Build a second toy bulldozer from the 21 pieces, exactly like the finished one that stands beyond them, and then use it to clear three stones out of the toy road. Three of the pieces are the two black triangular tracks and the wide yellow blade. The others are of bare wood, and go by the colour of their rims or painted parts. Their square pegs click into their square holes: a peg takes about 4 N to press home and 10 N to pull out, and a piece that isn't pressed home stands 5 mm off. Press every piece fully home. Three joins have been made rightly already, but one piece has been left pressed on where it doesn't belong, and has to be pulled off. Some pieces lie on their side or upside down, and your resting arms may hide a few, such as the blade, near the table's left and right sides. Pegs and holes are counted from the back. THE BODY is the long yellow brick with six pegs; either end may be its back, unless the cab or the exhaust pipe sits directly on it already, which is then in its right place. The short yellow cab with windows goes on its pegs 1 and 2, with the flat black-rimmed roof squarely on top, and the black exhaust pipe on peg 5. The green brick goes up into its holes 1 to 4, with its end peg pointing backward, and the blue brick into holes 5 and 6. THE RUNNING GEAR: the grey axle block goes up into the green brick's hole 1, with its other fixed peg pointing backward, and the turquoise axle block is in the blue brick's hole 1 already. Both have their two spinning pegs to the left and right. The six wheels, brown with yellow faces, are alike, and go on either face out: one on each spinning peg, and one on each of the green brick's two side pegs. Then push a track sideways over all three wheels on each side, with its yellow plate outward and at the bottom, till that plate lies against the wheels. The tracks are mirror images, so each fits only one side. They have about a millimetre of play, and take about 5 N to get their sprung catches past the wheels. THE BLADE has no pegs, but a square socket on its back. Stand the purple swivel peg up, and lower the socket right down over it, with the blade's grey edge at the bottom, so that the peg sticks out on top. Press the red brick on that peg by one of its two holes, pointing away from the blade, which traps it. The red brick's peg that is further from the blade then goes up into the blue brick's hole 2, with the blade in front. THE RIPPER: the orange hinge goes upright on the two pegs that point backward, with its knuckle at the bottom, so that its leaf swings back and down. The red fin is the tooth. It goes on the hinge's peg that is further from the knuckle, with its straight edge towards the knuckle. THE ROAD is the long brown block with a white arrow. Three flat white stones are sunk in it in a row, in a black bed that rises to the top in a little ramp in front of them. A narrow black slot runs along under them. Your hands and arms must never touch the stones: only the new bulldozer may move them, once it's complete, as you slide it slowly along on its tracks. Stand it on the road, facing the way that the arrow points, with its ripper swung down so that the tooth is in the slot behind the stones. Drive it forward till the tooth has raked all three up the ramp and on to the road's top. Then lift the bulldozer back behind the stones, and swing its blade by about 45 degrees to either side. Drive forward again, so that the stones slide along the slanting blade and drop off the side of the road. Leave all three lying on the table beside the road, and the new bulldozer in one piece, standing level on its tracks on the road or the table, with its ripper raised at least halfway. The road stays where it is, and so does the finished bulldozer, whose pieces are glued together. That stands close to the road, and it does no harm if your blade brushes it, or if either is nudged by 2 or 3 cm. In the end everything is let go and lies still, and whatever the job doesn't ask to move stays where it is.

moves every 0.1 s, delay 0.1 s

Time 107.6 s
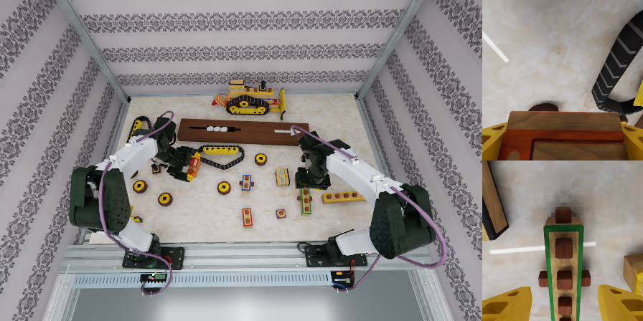C560 R558694334500600501600500496046 L454692350547588506526480594063

L499501497
L500501497
L500501497
L499501497
L499501497
L500501497
L500501497
L495507498494494501490
L490513500490488502490
L485518500487483502490
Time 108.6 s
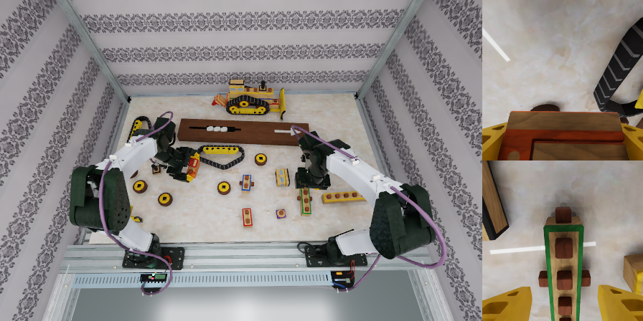C560 R558694334500600501600500496046 L453693350547588505524482595063

L484520500486481502490
L488520499489484502490
L493521498492489501490
L496521498495493501490
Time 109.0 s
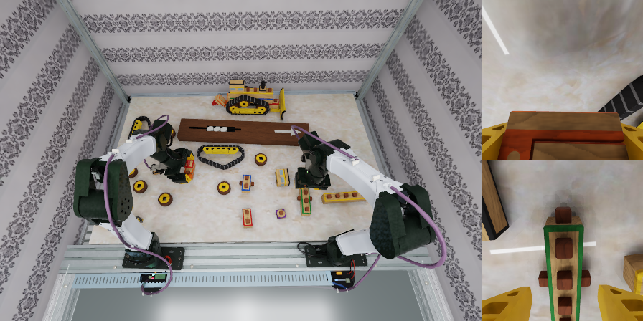C560 R558694334500600501600500496046 L449699350544590501506495600063

L497521498496495500490
L497520497497496500490
L498518497
L499516497
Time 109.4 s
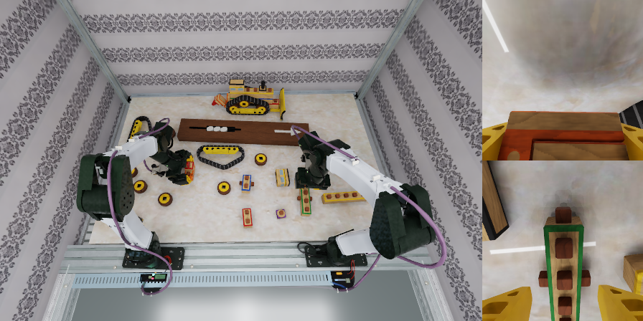C560 R558694334500600501600500496046 L448703350544590500503498600063

L500516497
L500517497
L500515496
L500512496
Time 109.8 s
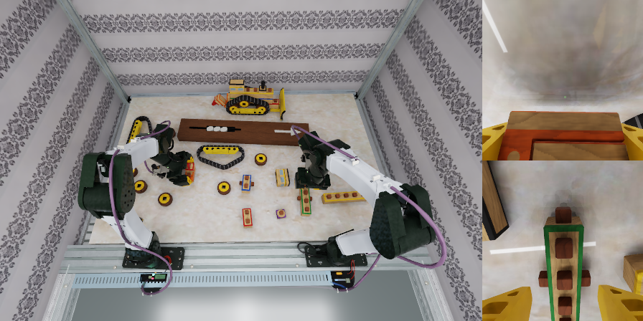C560 R558694334500600501600500496046 L448706351544590501502498600063

L500509496
L500507496
L500508495
L500506495
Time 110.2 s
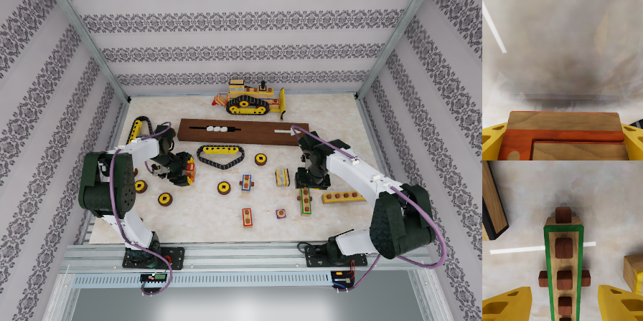C560 R558694334500600501600500496046 L448707351544590501502498600063

L500505496
L500505496
L500505496
L500504496
L500504496
L500504496
L500504496
L500505496
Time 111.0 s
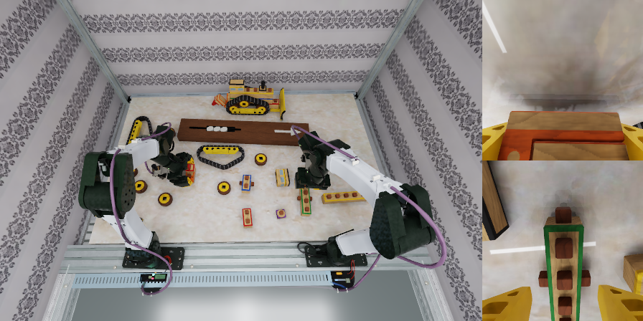C560 R558694334500600501600500496046 L448707350544590501502498600063

L500504497
L500502499
hold
hold
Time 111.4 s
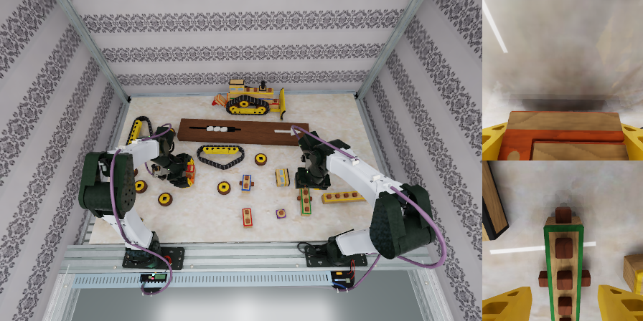C560 R558694334500600501600500496046 L448708350544590501501499600063

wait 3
R505493506500505500530 L500503499
R509486513499509500530 L500504499
R516477521499514500516 L500505499
R521472525499518500500 L500505500
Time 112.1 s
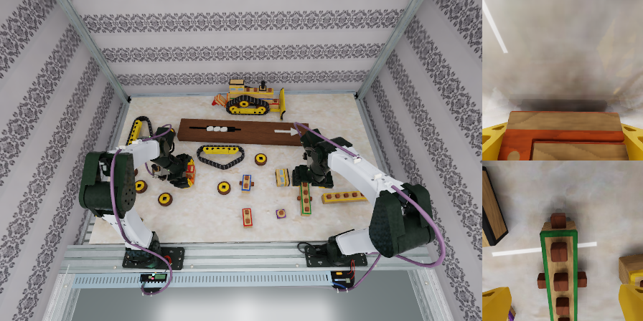C560 R560692337500600502600500492076 L448708350544590500501499600063

R518478515498515500500 L500504500
R521483513496517500500 L500502500
R525486513495519500500 L500502500
R520490511496516500500 L500502500
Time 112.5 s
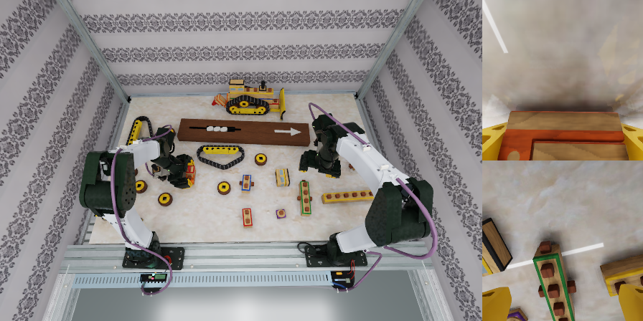C560 R566685346500600503597501476076 L448709350544590500501499600063

R524492513497517500500 L500502500501500500515
R527493513497519500500 L500502500501500500515
R521495512497516500500 L500502500500500500514
R527495513498518500500
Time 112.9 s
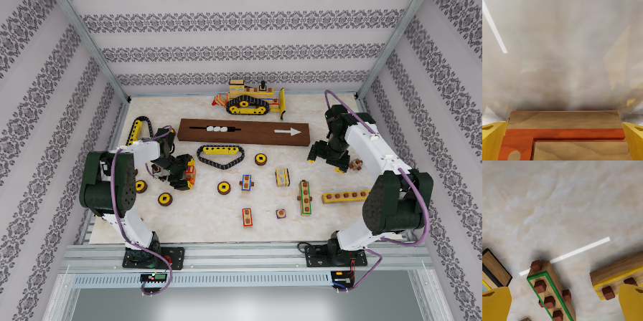C560 R575682353500600503590501456076 L448710349544590501501499600077

R529494512497518500500
R524495510497515500500
R529496510498517500500 L498494501
R531497509497518501500 L496489501
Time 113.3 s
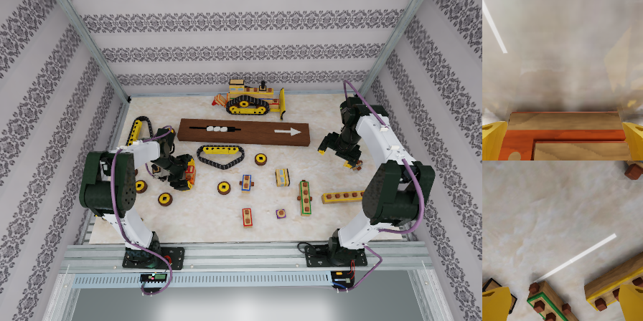C560 R584681357500600502582501443076 L448710349544590501501499600077

R526497507497516501500 L496488501
R532498508498518501500 L495482500
R533500506497518501500 L494477499
R528500505498516501500 L495477498
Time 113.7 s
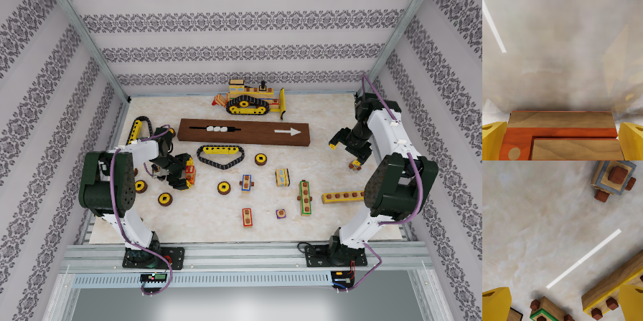C560 R593680361500600502573501431076 L446709350544590501499499600077

R532506504498517501500 L495476498
R533510502498517501500 L497475497502503500500
R531511504498516501500 L497475498502503500500
R531515504499515500500 L497474499503503500500
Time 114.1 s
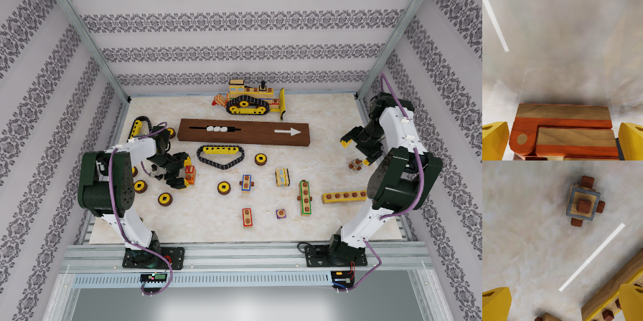C560 R604682362500600500561500420076 L445706350544590499499501600077

R527517505500514500500 L497474500503503500500
R525517507501512499500 L498475499503503500500
R522516507501511499500 L498477499503502500500
R514516507502507499500 L498477498503502500500
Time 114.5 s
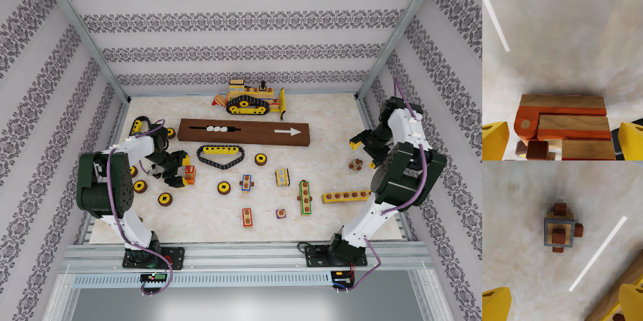C560 R612687362499600498549499413076 L444704350544590499500501600077

R508516506502505499500 L498478499503502500500
R505516505501503500500 L499478499503502500500
R503518502 L499478500503503500500
R502518501 L499479500503503500500
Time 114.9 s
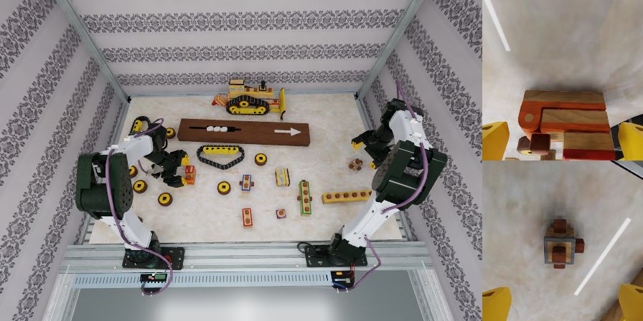C560 R614690364500600501547500412076 L444703350544590499499502600077

R502519499 L499479500503502500500
R502519499 L499480499503502500500
R502517500 L499480498503502500500
R502514500 L499480499504502500500
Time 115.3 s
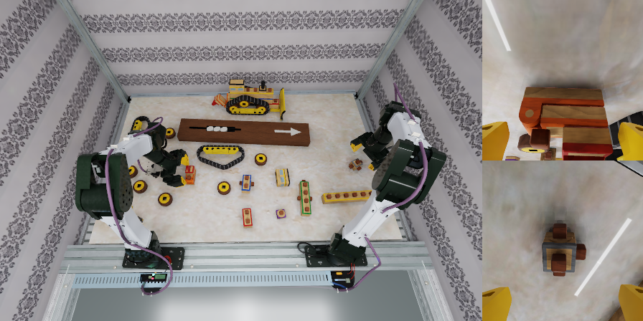C560 R614693364500600500547500412076 L443702350544590498499502600077

R502511500 L499480500504502500500
R501509499 L500481500504502500500
R501509498 L500482499503502500500
R501509498 L500482499503502500500
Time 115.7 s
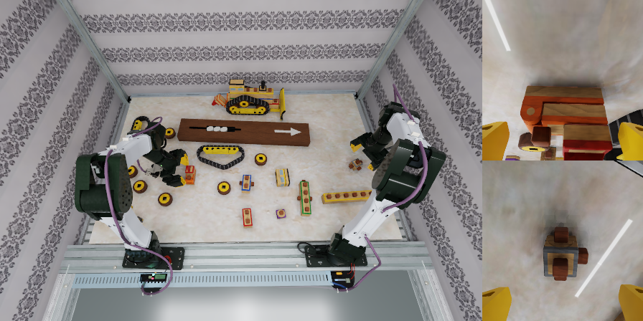C560 R614693364500600501547501412076 L443701350544590499499502600077

R501509498 L500482499503502500500
R501509498 L500482500503502500500
R501509498 L500482500504502500500
R501509498 L500485500503502500500
R501508498 L500489499
R500505499 L500490499
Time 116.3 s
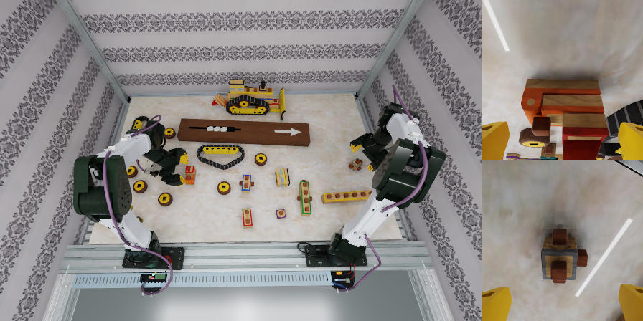C560 R615695364500600500546500411076 L443699350544590500500500600077

R500502500 L500490499
L500490500
L500491500
L500491500
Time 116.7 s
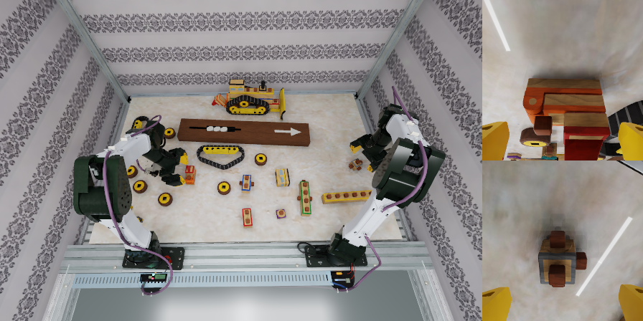C560 R615695364500600500545500411076 L443699350544590500500500600077

L500491500
L500491500
L500491500
L500492500
L500493499
L500496499
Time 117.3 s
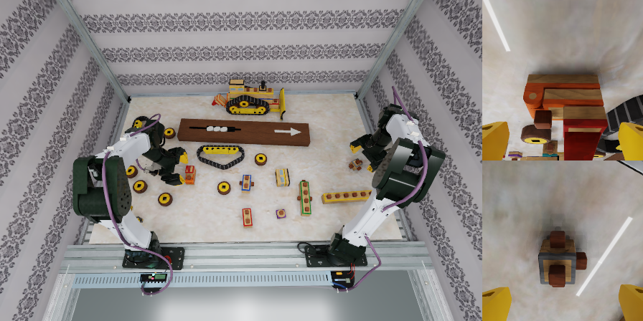C560 R615695364500600500545500411076 L443697350544590500501499600077

hold
hold
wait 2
R499510498
R499520497498501500500
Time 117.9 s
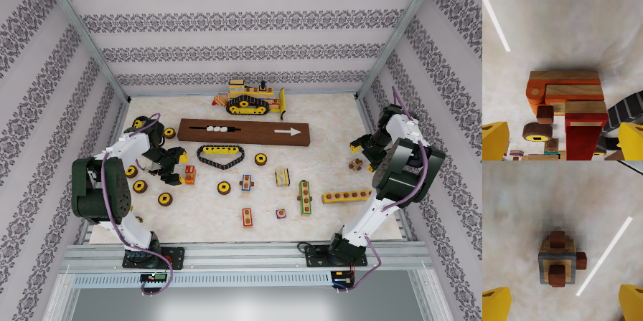C560 R615696364500600499545500411076 L443697349544590500501499600077

R499518498
R501517502
R502515504
R502514504
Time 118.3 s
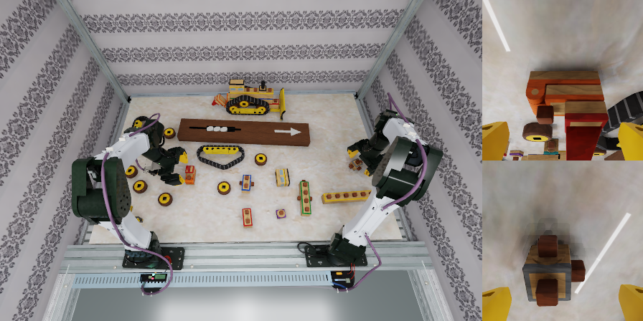C560 R614702362499600497544498410076 L443697349544590500501499600077

R502514504
R502512504
R502510503
R501509503
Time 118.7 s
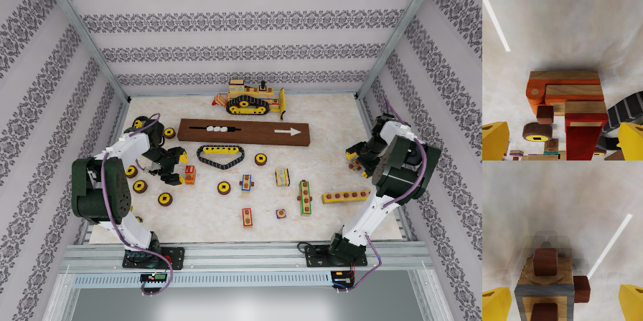C560 R614706362499600497544498410076 L443697349544590500501499600077

R501508503
R501505503
R501503502
R502499503
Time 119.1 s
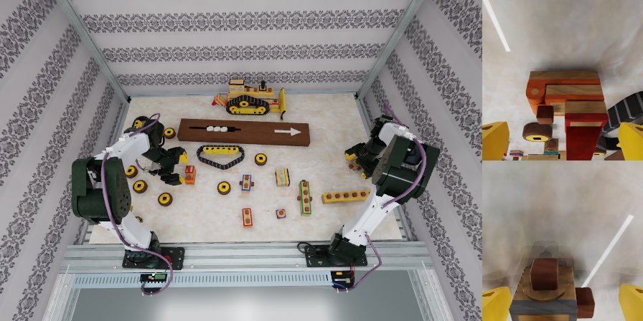C560 R614708362499600498544498410076 L443697349544590500501499600077

R502497503502500499500
R501497503
R501497503
R501497503
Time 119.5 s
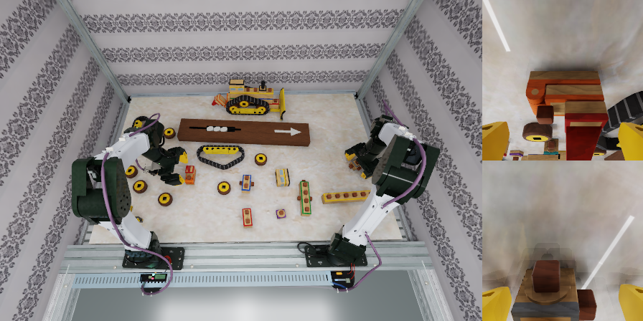C560 R614708363499600498544499410076 L443697349544590500501499600077

R501497502
R500497502
R500497502
R500497502
R501497502
R501497502
R501497502
R500497502
R500497502
R501497502
R501497502
R501497502
R501497502
R501497502
R501497502
R500497502
R500497502
R501497502
R501497501
R501497501
R501497502
R501497501
R501497501
R500497501
R500497502
R500497502
R501497501
R501497501
R501497501
R501497501
R501497501
R501497501
R500497502
R500497502
R500497501
R501497501
R501497501
R501497501
R500497501
R500497501
R500497501
R501497501
R501497501
R501497501
R501497501
R500497501
R500497501
R500497501
R501497501
R501497501
R501497501
R501497501
R501497501
R500497501
R500497501500500500460
R500497501500500500460
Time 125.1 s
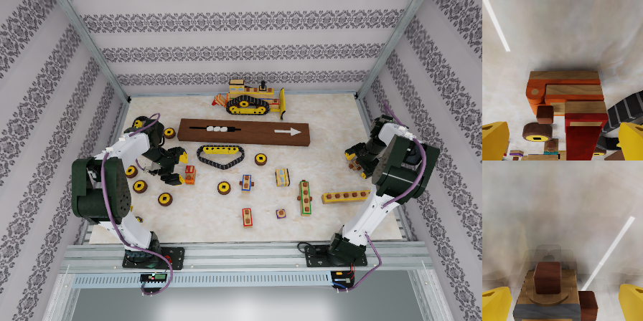C560 R614708363499600498544499410058 L443697349544590500501499600077

R501497501500500500460
R501497501500500500460
R500497501500500500460
R500497501500500500460
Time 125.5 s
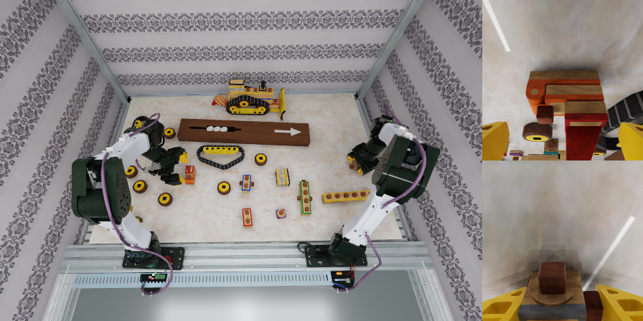C560 R614708363499600499544499410042 L443697349544590500501499600077

R500497501
R501497501
R501497501
R501497501
R500497501
R500497501
R500497501
R500497501
R500497501
R501497501
R501498500
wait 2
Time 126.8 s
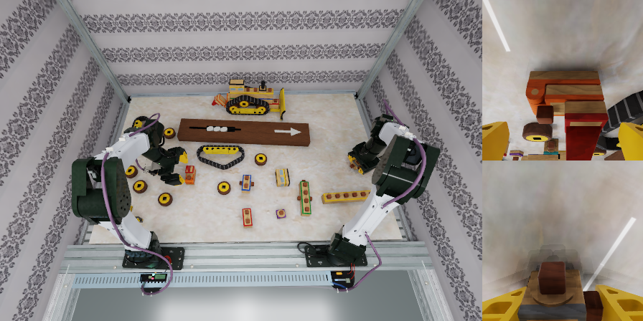C560 R615708363499600499544499410042 L443697350544590500501499600077

hold
hold
hold
hold
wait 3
